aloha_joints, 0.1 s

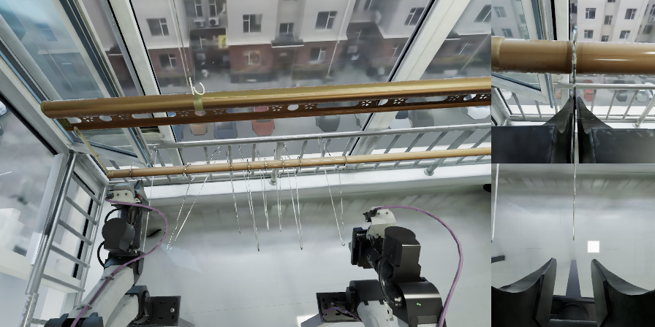R joints 1 18 40 -63 -1 -1, 135 -303 176, 76 4 -65, 5 -100 0, 39. L joints 1 55 8 54 -2 -1, 324 321 205, 99 5 12, 5 -100 2, 2. Camera -105 12 961, 55 -1 -84, -2 -100 0
[0.012, 0.953, 0.139, 0.934, -0.041, -0.010, 0.03, 0.024, 0.310, 0.704, -1.096, -0.023, -0.016, 0.45]

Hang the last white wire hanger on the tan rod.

[0.014, 0.967, 0.112, 0.983, -0.030, 0.005, 0.00, 0.023, 0.310, 0.704, -1.096, -0.023, -0.016, 0.45]
